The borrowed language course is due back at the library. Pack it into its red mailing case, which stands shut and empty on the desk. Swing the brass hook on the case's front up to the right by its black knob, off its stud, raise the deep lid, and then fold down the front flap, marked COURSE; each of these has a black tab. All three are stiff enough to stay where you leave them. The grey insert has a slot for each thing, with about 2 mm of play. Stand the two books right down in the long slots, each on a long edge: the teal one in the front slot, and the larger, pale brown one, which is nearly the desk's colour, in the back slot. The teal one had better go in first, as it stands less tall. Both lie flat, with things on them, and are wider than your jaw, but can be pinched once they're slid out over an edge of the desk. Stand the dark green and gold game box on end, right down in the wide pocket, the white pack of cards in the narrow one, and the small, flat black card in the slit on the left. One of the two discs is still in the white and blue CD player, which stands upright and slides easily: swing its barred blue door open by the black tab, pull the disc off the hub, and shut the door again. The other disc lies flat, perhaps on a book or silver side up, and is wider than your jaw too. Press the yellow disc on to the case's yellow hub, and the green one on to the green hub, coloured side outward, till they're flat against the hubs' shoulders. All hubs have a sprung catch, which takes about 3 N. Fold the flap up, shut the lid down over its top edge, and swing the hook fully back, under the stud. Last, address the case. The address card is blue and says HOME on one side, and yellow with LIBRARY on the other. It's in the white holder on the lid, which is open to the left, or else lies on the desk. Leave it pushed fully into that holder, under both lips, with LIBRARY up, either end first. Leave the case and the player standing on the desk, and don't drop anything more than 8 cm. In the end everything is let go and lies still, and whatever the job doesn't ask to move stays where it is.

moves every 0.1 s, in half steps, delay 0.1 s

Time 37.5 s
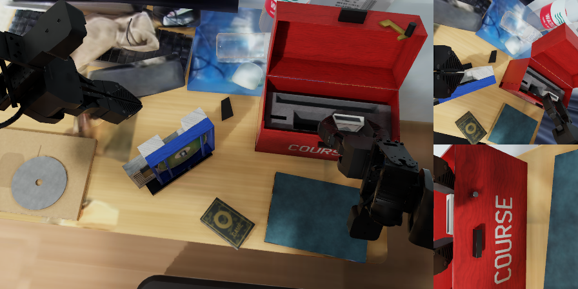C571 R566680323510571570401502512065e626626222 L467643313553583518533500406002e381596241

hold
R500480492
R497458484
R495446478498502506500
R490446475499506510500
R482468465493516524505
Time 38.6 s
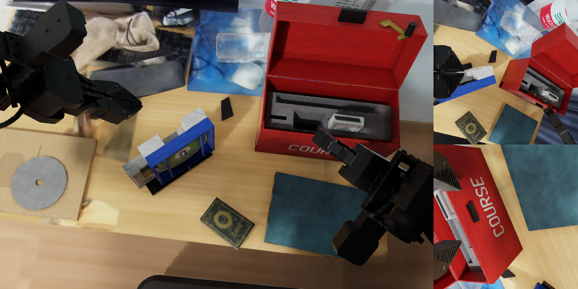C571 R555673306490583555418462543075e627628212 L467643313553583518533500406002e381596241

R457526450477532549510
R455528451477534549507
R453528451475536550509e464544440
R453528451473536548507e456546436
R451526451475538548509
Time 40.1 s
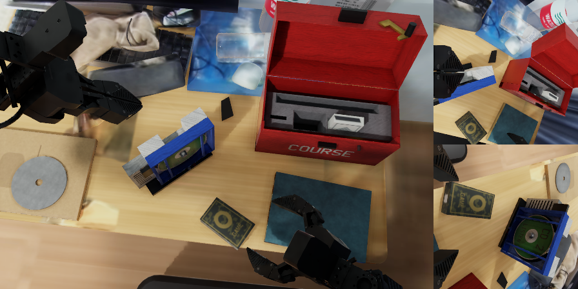C571 R519688270444571542553493584095e584647164 L467643313553583518533500406002e381596241

R479496477489516511500
R487496489494508506500e500496494
R496498496e514500503
R502496502
R500496502
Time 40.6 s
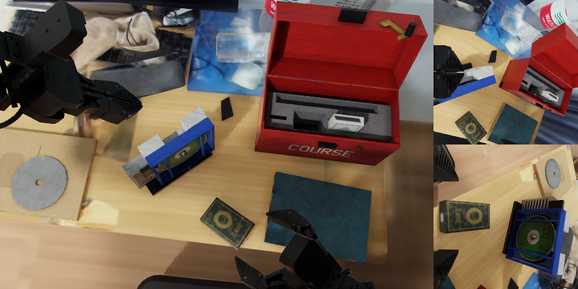C571 R516688267443571542560500580095e578646160 L467643313553583518533500406002e381596241

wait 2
R498520504500500500494
R498542506500500498494
R496556506498502498488
R490558509500500500490e517506513
R492548506500500500493e527506516
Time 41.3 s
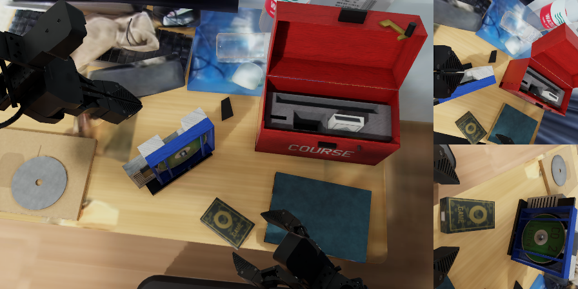C571 R514697269443571542560501580085e578647161 L467643313553583518533500406002e381596241

R500536506
R496524506
R496522506502498500500
R496512504502500502460e514502507
R500504502502500500460e514500505
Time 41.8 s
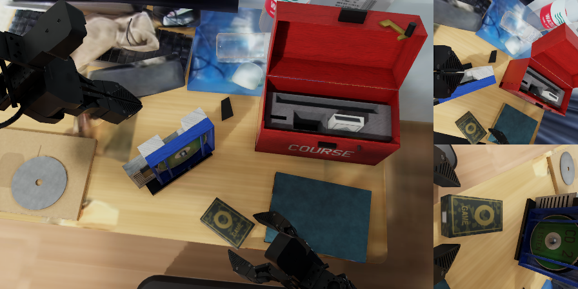C571 R513704270443570543560500580074e581647163 L467643313553583518533500406002e381596241

R502500500500498500460
R500500500500500500460
R502498502500500500460
R500498502500500500460
hold
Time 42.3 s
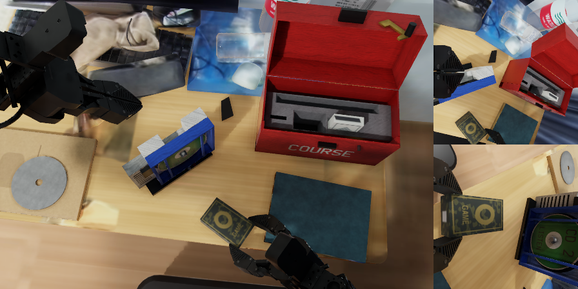C571 R513704270443571542560500580062e582647163 L467643313553583518533500406002e381596241

hold
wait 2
R500476500
R500450500
R501434510506492498490
R505432516512484493490e547510545
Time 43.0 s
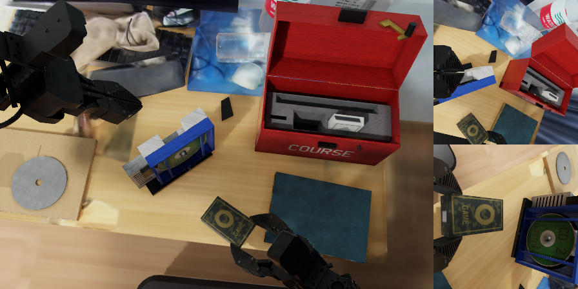C571 R514696270443571541558499581062e586648167 L467643313553583518533500406002e381596241

R516440533521470483490e576510574
R521448545529456476490
R527448556534452470490
R531446558536450466490
R529440558534450464490
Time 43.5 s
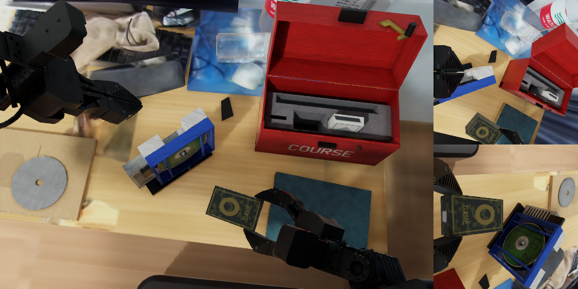C571 R519683280444574537522469593062e604647187 L467643313553583518533500406002e381596241

R534438560534452460490
R534434560536452460490
R533434558536454458490
R537434558535456456490
R535430556535458456490
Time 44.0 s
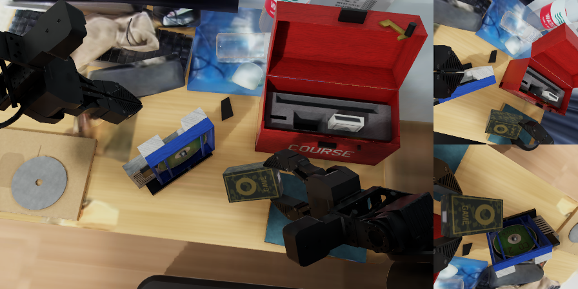C571 R527667292457582538466446577062e619637212 L467643313553583518533500406002e381596241

R539430558535462454490
R539432556535462452490
R541434556535464450490
R543438558535466450490
R542450564533470448490
